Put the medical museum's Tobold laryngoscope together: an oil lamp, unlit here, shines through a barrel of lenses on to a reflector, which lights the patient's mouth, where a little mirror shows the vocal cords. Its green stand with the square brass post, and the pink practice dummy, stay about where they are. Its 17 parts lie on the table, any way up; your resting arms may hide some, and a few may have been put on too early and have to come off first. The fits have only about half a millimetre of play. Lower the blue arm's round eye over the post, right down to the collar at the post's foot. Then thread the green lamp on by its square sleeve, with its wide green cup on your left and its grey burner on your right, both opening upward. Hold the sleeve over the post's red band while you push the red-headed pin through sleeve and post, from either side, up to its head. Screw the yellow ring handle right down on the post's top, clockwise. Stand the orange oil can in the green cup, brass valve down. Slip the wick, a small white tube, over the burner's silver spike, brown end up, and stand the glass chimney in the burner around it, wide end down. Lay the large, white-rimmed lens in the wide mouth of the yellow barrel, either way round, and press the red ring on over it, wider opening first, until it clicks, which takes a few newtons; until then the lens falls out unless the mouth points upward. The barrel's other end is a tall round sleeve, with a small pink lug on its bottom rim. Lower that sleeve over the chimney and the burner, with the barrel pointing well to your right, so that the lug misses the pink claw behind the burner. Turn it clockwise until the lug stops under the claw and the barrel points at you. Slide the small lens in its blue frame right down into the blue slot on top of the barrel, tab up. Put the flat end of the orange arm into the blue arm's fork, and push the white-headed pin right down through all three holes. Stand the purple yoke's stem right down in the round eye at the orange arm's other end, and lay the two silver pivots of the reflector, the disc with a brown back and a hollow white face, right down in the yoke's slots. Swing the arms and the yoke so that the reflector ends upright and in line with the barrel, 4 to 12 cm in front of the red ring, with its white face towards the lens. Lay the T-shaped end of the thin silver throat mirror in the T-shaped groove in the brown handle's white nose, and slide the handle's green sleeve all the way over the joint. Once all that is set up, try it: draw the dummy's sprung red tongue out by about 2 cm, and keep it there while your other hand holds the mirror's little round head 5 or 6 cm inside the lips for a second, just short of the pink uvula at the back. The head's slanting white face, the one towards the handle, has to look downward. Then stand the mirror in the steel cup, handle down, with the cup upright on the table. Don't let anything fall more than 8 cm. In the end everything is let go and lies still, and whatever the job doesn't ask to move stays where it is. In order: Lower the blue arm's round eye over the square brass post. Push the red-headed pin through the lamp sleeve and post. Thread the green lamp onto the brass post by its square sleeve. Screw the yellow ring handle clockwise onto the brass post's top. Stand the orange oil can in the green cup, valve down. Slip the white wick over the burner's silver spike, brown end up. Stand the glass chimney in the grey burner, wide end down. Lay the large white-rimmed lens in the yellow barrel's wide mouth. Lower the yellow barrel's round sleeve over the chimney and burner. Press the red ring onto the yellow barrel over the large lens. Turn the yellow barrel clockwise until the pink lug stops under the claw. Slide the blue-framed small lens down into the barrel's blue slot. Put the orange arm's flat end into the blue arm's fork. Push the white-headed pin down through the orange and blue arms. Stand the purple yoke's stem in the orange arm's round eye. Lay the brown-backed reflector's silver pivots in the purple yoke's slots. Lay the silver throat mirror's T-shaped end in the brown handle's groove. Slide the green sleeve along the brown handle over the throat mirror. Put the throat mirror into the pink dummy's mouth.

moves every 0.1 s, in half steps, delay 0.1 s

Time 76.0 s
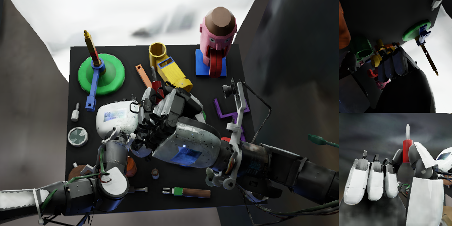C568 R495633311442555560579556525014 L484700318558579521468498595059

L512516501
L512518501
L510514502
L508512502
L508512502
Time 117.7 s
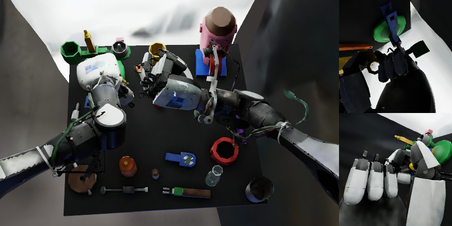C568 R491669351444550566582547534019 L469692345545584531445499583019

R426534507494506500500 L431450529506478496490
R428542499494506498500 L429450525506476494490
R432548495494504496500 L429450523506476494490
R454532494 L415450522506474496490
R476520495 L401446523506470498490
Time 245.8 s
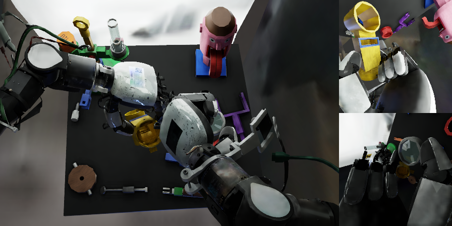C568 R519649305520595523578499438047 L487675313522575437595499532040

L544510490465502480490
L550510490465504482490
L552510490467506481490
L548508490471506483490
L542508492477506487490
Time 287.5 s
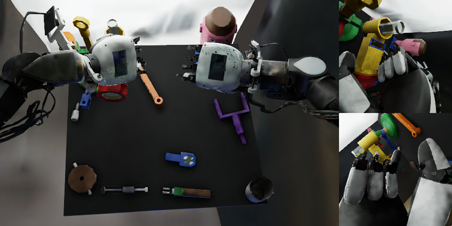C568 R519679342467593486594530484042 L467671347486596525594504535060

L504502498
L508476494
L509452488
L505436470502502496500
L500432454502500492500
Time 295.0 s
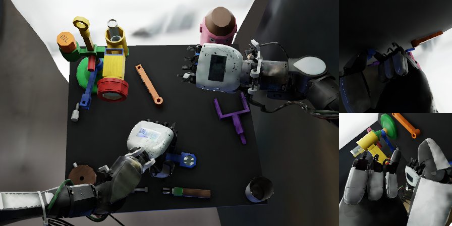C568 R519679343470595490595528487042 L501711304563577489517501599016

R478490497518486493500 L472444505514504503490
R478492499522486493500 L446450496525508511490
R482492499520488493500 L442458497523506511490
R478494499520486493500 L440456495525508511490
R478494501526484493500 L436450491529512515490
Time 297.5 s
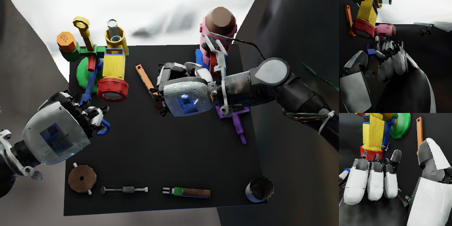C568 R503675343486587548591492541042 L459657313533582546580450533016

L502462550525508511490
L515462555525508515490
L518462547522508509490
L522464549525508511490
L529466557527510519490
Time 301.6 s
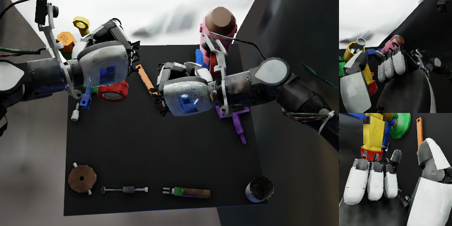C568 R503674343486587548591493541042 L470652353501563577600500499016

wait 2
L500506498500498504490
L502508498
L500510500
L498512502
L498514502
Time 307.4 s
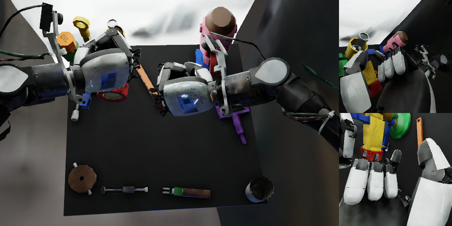C568 R503674343486587548591493541042 L470657353501564577600502497016

L502504500
hold
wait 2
L500508500
L500514500
L500514498
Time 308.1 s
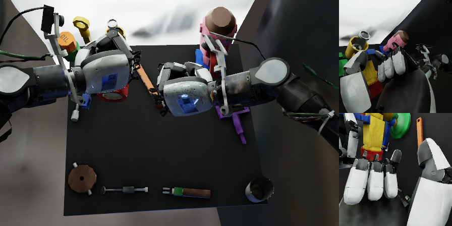C568 R503674343486587548591493541042 L470659353501564577600502497016

L502514498
L500514500
L500514500
L500508500
hold
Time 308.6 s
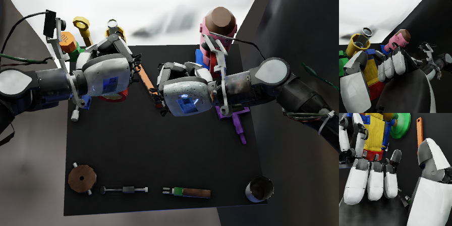C568 R503674343486587548591493541042 L470662353501564577600502498016

hold
hold
L502502498500502502518
L500502500500500502518
L500500500500500500514
L500500500500500500508
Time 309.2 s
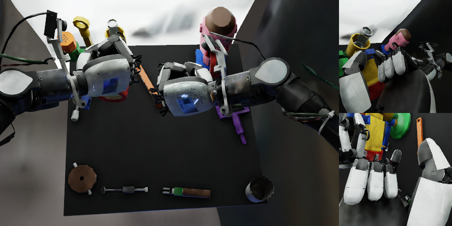C568 R503674343486587548591493541042 L470663353501564577600503497020

L500500500500500500506
L500500500500500500505
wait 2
R494528496502496504506 L495482482
R490558490504494508506 L490466462498502498500
R489574484498494506500 L488458460
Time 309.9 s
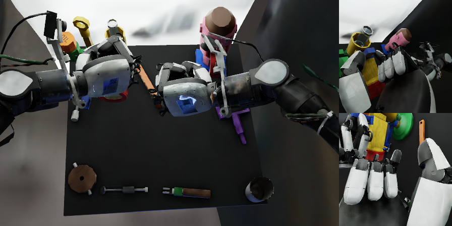C568 R502676343482584551591494542042 L470662351500565576600503497023

R485580487496494506509 L466476458500502494507
R476576493498494510509 L446494452500502492507
R472578493496494510508 L434508449496500490506
R468574497496496506508 L428512451496498492508
R466568506496498504507 L428514451496498494508
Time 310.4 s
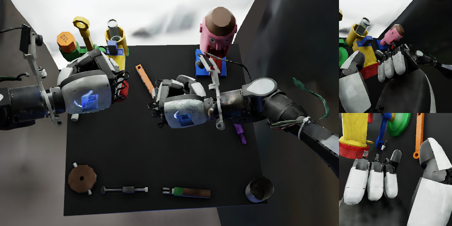C568 R500690343475581552589499545045 L464658341507565576600497493026

R466560510498498504506 L432514453498498496507
R474538501498498502505 L436526455496502502510
R482520493498498500505 L440540457494504508509
R490506492 L448544460496504510507
R496502496 L466554463496504508511
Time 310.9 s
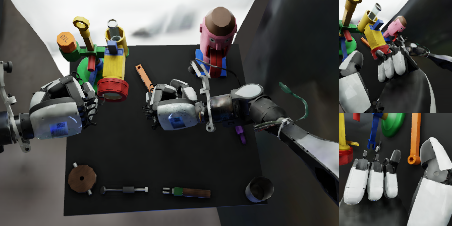C568 R495701346473581552589500545048 L451663330510566575599496490032

L480562461494506508510
L490568460492508508508
L491572476492506504510
L488578491494502500509
L486576499494500498508
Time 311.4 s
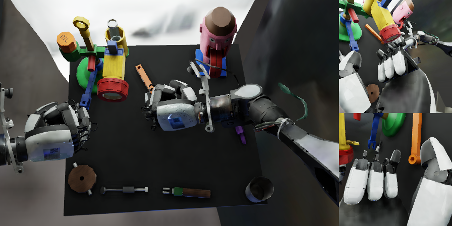C568 R495701345473581552589501545048 L445677322510568573599502484039

L484578499494500498508
L486572499496502496507
L486568497494502498506
L490552496496502498505
L494540502498502498506
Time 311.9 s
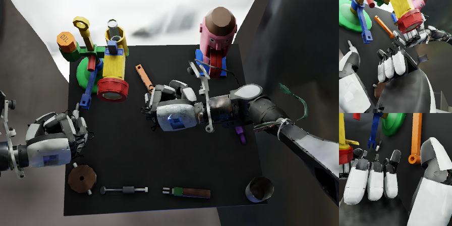C568 R495701345473581552589501546048 L439694323510569571599502484044

L496534506498500498506
L498528506500500498505
L500524504500500498505
L500520504
L500516504
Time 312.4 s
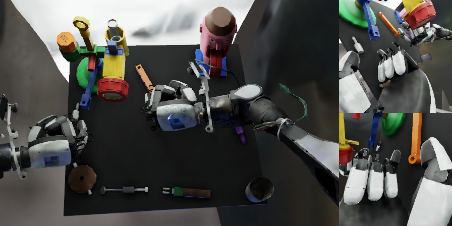C568 R495701345473581552589501546048 L438701324511570571599501484046

L498516504
L498516504
L498512504
L500506502
hold
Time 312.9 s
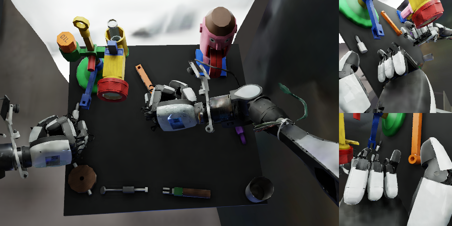C568 R495701345473581552589501546048 L437704325511570571599501484047

hold
hold
hold
R492520496500498500484 L504512510500492500484
R486534495498498500484 L509522520502484500484
R482540491498498500490 L511524518500484500490
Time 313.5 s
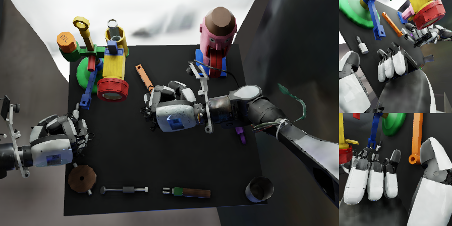C568 R494701345472581552589501546047 L437704326510570571599500486046

R482534497498498500489 L511522516498490498490
R484526501498500500492 L507520516498494498493
R486520505500500500495 L505516516
R488516503 L501512512
R490514504 L502510510
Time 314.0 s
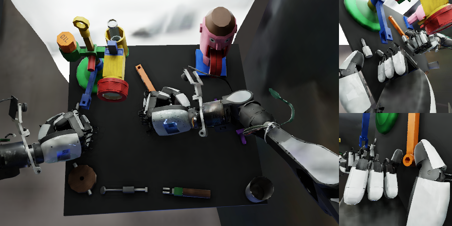C568 R492709345473581551589501546032 L438709330504569572600500495030

R492514504 L504510510
R492512506 L506510510
R492514506 L506512510
R494510504 L504508508
R494506500 L504506504
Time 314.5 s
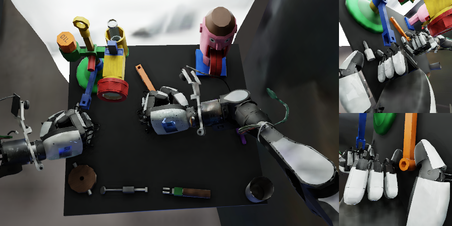C568 R491711346472581551588501547032 L439711332504569572600500495030

R496506498 L504506500
R496506496498500500470 L504506498500500500471
R498506496498500498470 L504506498500500500471
R498504498500500498483 L504504498498502500484
R502502502500500500490 L502500500500500500489
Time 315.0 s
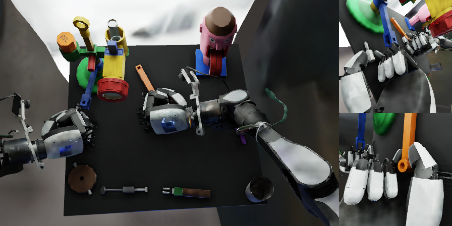C568 R490712347472581551588501547014 L439711333503569572600500495014

R502502500500500500490 L502500498500500500490
R500502498500500500490 L498500500500500500490
hold
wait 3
L489478482
L476456465
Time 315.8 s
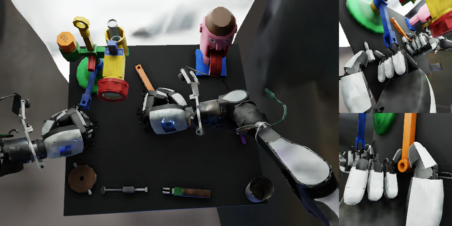C568 R490712347472581551588502547014 L439711333503569572600500495014

L477460473
R499474486 L467446485500492496490
R501446470 L467436485498486492490
R496446450500498502490 L476444491495482488490
R496454448504500508490 L488460501495478486490
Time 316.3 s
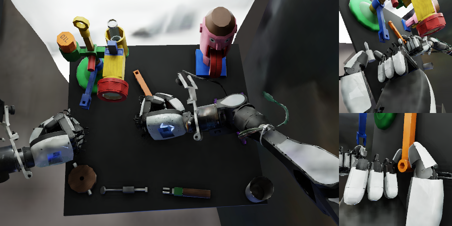C568 R488709341472582549588501547014 L435703326504572570600496499014

R496468450502500508490 L496472504495480486490
R487482445502502506490 L502480500493482486490
R479488441504506504490 L502480500491480486490
R473492435502506502490 L500478502491480486490
R467494433500506500490 L500478502493480484490
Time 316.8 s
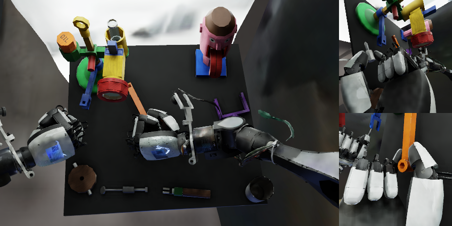C568 R484705327470579554589502546013 L435698325501577564597484517014

R463496436 L500478502495480484490
R461496436496504498490 L502482500493480484490
R455492438 L502482500493480486490
R447486442 L502482500493480486490
R443484443 L502482500493480484490
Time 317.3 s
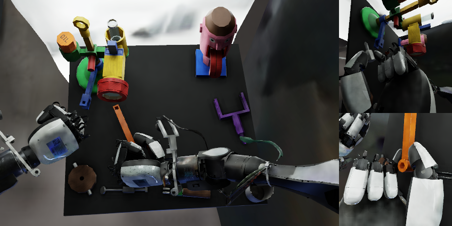C568 R476705312474580555590499543013 L436696324501581559590474534014

R458488460 L500486502496486490490
R447484472498500504490 L500486504496486490490
R431476483504500506490 L500486504493482488490
R419474482502502506490 L500484504493480486490
R426482499502500506490 L502484506493476484490
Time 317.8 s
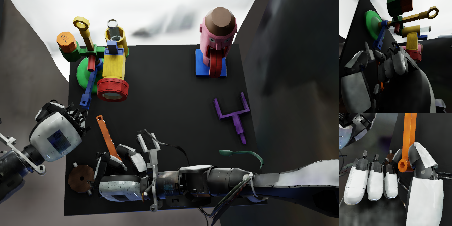C568 R465703305476578557591498542013 L437694324502584554582468548014

R441496521 L502482508491470482490
R463494522 L502482510489468480490
R481488513506498504490 L500482510487470481490
R488486503 L498482510487470481490
R490484500 L496482510485470479490
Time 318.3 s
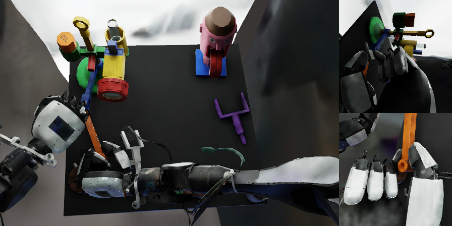C568 R457704307475578557591498542013 L438692325504589545562463569014

R490486500 L498482508485470479490
R492486502 L496482508485470479490
R494488502 L500482506485472477490
R496494502 L500482506485474477490
L502482504485476475490
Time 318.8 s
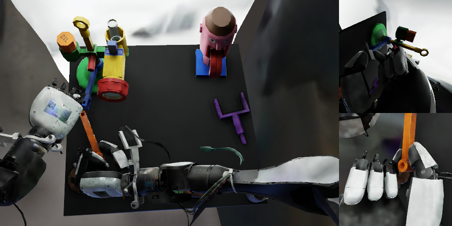C568 R456702307474577558591500542013 L439690327511594533536465587014

L502482504485476473490
L502482506485476473490
L504482508487476473490
L507480512487476471490
L507480514487476471490
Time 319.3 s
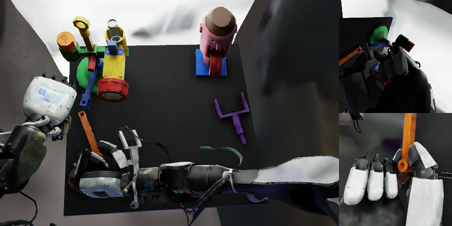C568 R456702307473577557591500543013 L441687327527593523510473596014

L507480518489476470490
L507480522489474470490
L505480526489474470490
L511480528489474468490
L513484527489476470490
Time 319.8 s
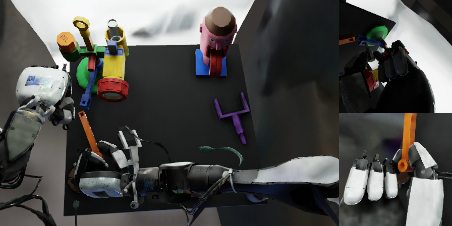C568 R456702307473577557590500543013 L442683331544588520485485598014

L511486528489476470490
L509490520491484480490
L509498514496492490490
L510504508498496494490
L510510504498496496490
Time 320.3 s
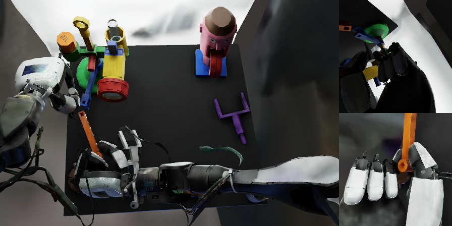C568 R456702307473577557590500543013 L444682335554582520472495596014

L510510504
L508512504498498496490
L508510504
L502506502
hold
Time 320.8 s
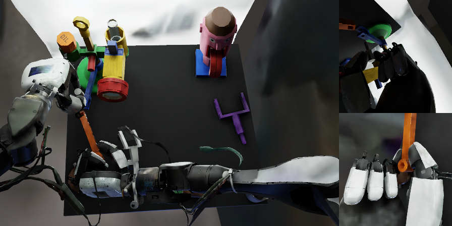C568 R456702307473577557590500543013 L447684336556580520470498595014

hold
L496498502
L496498502
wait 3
R502500502 L484504499493490488490
R502500506 L470508495489482478490
R504498510502498502490 L460508496487478475490
R505498512 L454508496487478477490
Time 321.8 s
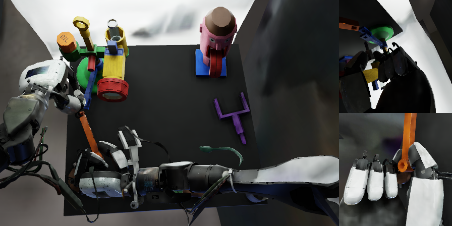C568 R456702307472577557590500543013 L446685335563575520464506593014

R504500508 L456510496487478475490
R502500504 L460514494487478475490
L464518494487478475490
L470520495487480477490
L476522495487482479490
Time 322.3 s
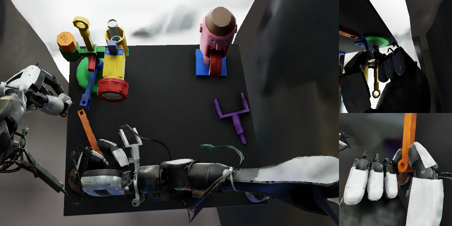C568 R456702308471577557590501544013 L437689334574562525450527582014

L482520497489484480490
L486518497491488484490
L492512498496494492490
L496510498496496492490
L498512496493494488490
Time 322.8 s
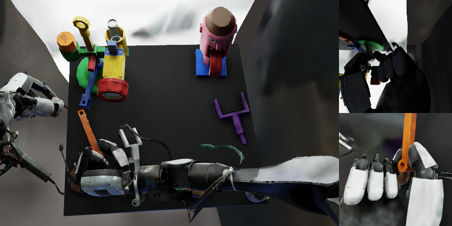C568 R456702308471577557590501544013 L432693334579554530445539574014

L494514496493490488490
L492514498493490488490
L496512498496494492490
L498506498
L502502498
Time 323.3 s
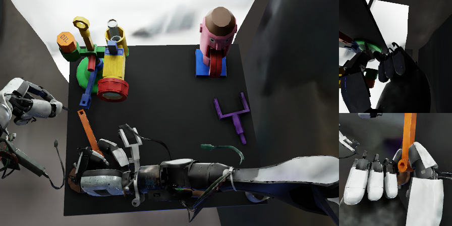C568 R456702308471577557590501544013 L431695333581549533444547568014

hold
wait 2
R500502498502500500490
R500502498504500500490
R500504496
R500504496
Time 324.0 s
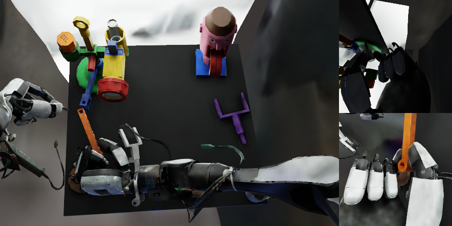C568 R456701308471576559590500544013 L431695333581548533444547568014

R500502504
R500500510
R500498510
R498496510
R499496512
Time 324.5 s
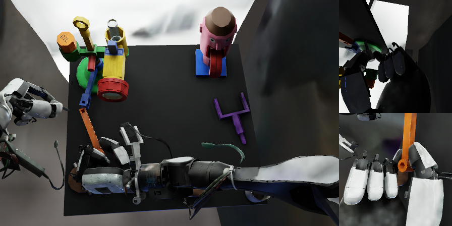C568 R456702309472577558590500544013 L431695333581548533444547568014

R500496510
R500496508
R500498506
R500498506
R500498506
R500498506
R502498506
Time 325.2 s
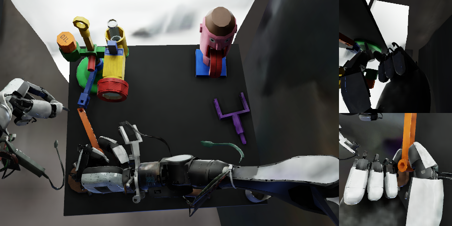C568 R456702309470576558590501545013 L431695333581548533444547568014

R502498504
R502498504
R502500504
R502500504
R502500504
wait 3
R502500496
R502502490
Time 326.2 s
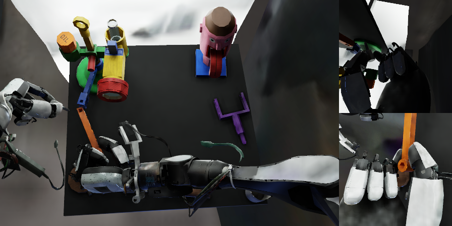C568 R455702309470576558590501545013 L431695333581548533444547568014

R504504492
R501504488
R499506480
R499506482
R499506484
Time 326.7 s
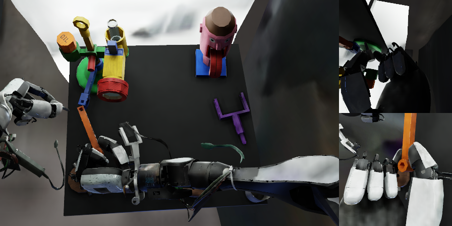C568 R456701309472575560590499543013 L431695333581548533444547568014

R497504488
R496502492
R496502492
R496500490
R498502490
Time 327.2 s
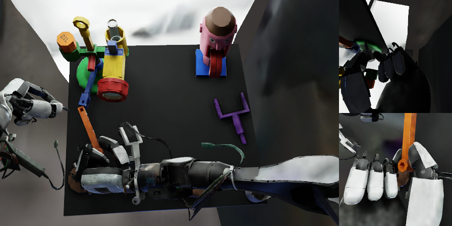C568 R456701309472575560590499543013 L431695333581548533444547568014

R498504490
R496504490
R496504490
R498502490
R498502492
R498502492
R498502494
R498502496
hold
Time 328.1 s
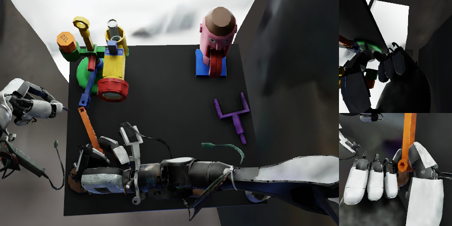C568 R456701309472576559590500543013 L431695333581548533444547568014

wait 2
R498504494
R496506490
R493508486
R493506488
R496502496
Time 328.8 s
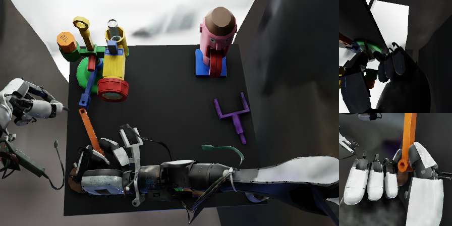C568 R456702309472575560590499543013 L431695333581548533444547568014

R498498506
R498496508
R498494506
R496494504
R496494502
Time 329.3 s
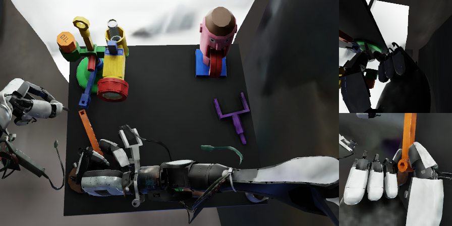C568 R456703308472576559590499543013 L431695333581548533444547568014

R496494502
R496494502
R498496500
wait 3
R500498504
R502498508
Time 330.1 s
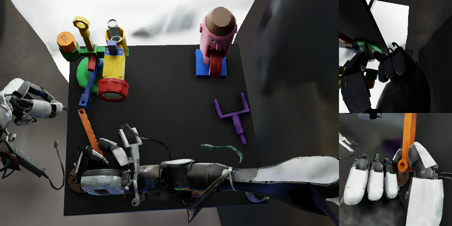C568 R456702308472576559590500543013 L431695333581548533444547568014

R502498506
R502498504
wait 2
R500498502
R500496502502500500490
hold
